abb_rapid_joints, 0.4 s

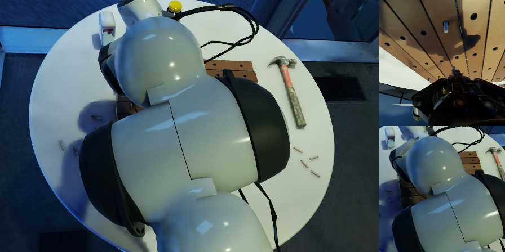R joints 30 48 -26 -92 -15 116 126, 623 -32 73, -19 -59 -79, 95 -30 -1, 4. Camera 105 192 850, 48 -22 -85, -6 -98 21
MoveAbsJ [30.5,48.0,-26.0,-92.1,-14.5,116.2,125.7], vmax, fine, tool0;
g_MoveTo 4.1;

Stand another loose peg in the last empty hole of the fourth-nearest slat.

MoveAbsJ [31.8,54.5,-26.9,-83.7,-15.7,109.4,127.6], vmax, fine, tool0;
g_MoveTo 0.4;
